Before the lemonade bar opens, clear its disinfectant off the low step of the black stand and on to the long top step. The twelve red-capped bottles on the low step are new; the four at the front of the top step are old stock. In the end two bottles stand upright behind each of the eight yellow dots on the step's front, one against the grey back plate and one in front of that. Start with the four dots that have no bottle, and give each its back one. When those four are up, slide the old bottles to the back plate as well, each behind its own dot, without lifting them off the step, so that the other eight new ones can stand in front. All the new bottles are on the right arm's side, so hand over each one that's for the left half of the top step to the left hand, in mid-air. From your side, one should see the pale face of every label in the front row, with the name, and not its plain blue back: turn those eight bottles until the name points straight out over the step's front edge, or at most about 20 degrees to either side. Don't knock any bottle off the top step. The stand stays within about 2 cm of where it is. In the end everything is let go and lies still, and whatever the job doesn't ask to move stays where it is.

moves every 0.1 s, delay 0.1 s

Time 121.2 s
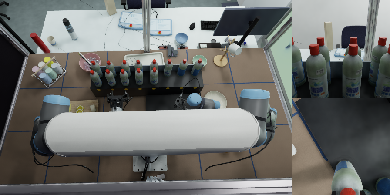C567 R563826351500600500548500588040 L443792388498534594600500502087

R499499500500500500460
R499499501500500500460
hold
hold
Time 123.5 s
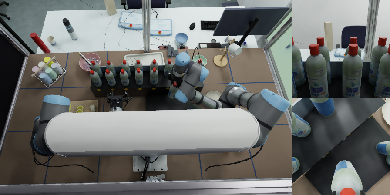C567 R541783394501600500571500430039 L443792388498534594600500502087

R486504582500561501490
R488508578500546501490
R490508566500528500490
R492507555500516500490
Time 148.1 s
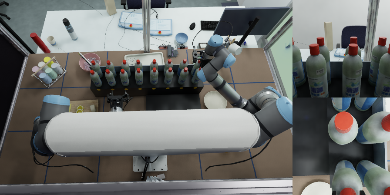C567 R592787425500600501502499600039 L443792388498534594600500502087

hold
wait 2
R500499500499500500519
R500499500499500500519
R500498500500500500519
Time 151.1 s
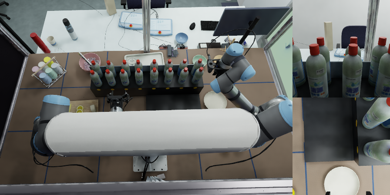C567 R608773398500600500502500600057 L443792388498534594600500502087

hold
hold
hold
hold
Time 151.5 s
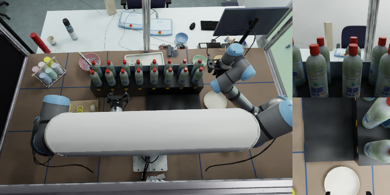C567 R608773398500600500502500600057 L443792388498534594600500502087

hold
hold
hold
hold
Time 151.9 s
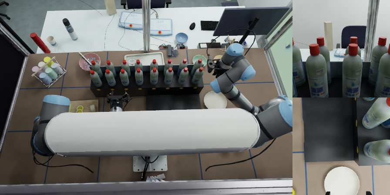C567 R608773398500600500502500600057 L443792388498534594600500502087

done
